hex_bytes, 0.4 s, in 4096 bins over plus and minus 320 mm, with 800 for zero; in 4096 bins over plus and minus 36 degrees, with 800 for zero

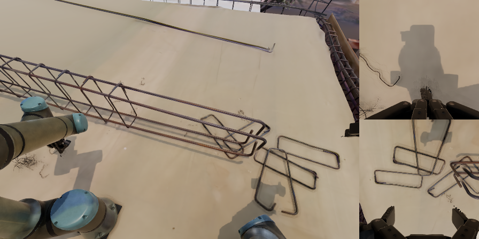R 498 382 239, 12 88 46, -96 -1 27, 87. L -598 757 395, -16 98 -10, 99 16 -6, 2. Camera 800, 0 79 62, 100 0 0

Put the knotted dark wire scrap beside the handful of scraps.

80080080080080080000C7816E48317CC863617FFC
